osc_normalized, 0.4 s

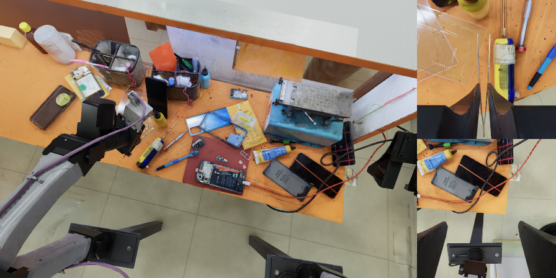R 275 -356 326, 51 0 -86, -1 -100 0, 87. L 320 250 102, 49 -27 -83, -51 -86 -2, 9. Camera 154 1 774, 28 4 -96, 15 -99 0

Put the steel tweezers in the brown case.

[0.000, 0.000, 0.000, 0.000, 0.000, 0.000, -1.00, 0.038, 0.357, 0.000, 0.003, -0.038, 0.049, 1.00]
